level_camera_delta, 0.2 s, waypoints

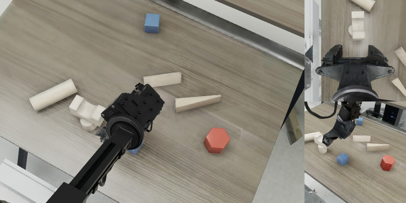R -67 674 236, -37 91 16, 47 4 88, 51. Camera 761, 0 93 37, 100 0 0

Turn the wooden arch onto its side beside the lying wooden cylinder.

R485491513509499517501
